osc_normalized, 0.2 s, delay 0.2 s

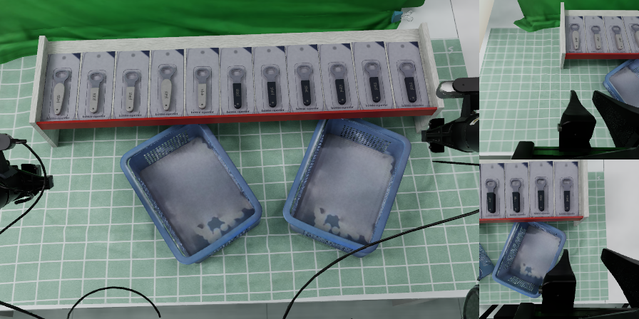R 379 -376 202, 38 -1 -93, 2 -100 2, 60. L 321 387 198, 55 -1 -83, 0 -100 1, 34. Camera 28 11 1024, 35 -1 -94, -2 -100 0

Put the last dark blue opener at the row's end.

done
